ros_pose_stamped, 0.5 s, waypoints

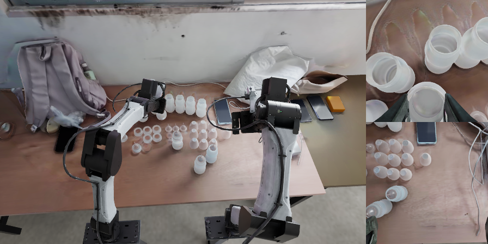R 267 -276 325, 48 -2 -88, 0 -100 2, 98. L 524 49 127, 61 -21 -76, -33 -94 -1, 32. Camera -116 -43 933, 55 -2 -83, -5 -100 -1
right_pose: {position: {x: 0.2671, y: -0.2761, z: 0.3251}, orientation: {x: 0.969, y: 0.002, z: 0.247, w: 0.011}}
right_gripper: {position: 0.0982}
left_pose: {position: {x: 0.5243, y: 0.0485, z: 0.1271}, orientation: {x: 0.925, y: -0.158, z: 0.342, w: 0.055}}
left_gripper: {position: 0.0324}

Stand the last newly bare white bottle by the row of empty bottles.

right_pose: {position: {x: 0.2673, y: -0.2759, z: 0.3253}, orientation: {x: 0.969, y: 0.002, z: 0.248, w: 0.010}}
left_pose: {position: {x: 0.5195, y: 0.0470, z: 0.1048}, orientation: {x: 0.930, y: -0.164, z: 0.326, w: 0.054}}
left_gripper: {position: 0.0276}
